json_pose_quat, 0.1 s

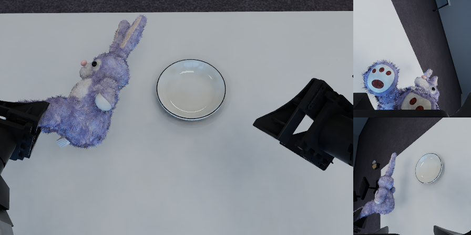R 251 -120 329, 67 47 -57, -10 -70 -70, 74. L 312 289 258, 89 0 -47, 43 -38 82, 44. Camera 2 33 895, 44 1 -90, 1 -100 0
{"right": {"position": [0.251, -0.120, 0.329], "rotation": [0.338, -0.867, 0.183, -0.316], "gripper": 0.074}, "left": {"position": [0.312, 0.289, 0.258], "rotation": [0.286, 0.712, 0.475, 0.430], "gripper": 0.044}}

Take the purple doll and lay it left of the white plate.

{"right": {"position": [0.263, -0.128, 0.321], "rotation": [0.314, -0.870, 0.209, -0.318]}, "left": {"position": [0.312, 0.310, 0.230], "rotation": [0.292, 0.710, 0.466, 0.439], "gripper": 0.001}}
